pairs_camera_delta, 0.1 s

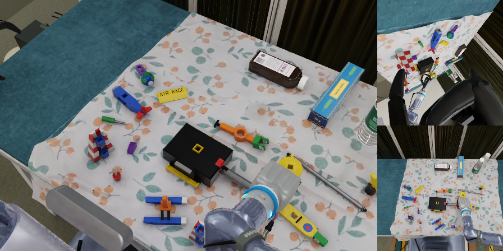R 153 149 875, -41 27 87, 60 -64 48, 10, tips -35 79 126, -35 113 132, -33 84 80, -50 84 71, -68 90 65. L -400 -162 865, 79 24 56, 28 -96 2, 99, tips 45 33 128, 48 147 139, 39 83 80, 54 84 68, 70 91 59. Camera 822, 0 -57 -82

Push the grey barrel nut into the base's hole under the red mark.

R: position x=-7 y=-4 z=+3 rotation rx=+0.0 ry=-0.1 rz=-0.1 grip=-10 thumb thumb_x=+0 thumb_y=+0 thumb_z=+0
